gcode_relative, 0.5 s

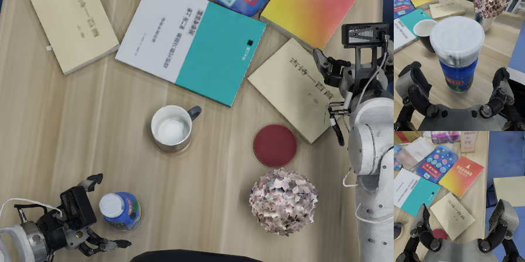R 568 -242 236, 83 13 -54, 15 -99 -1, 120. L 252 151 139, 47 -80 -38, -86 -50 0, 120. Camera 190 -3 1298, 19 2 -98, 9 -100 0

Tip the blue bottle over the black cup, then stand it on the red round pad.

T2 G91 G1 X3.0 Y-4.2 Z-2.8
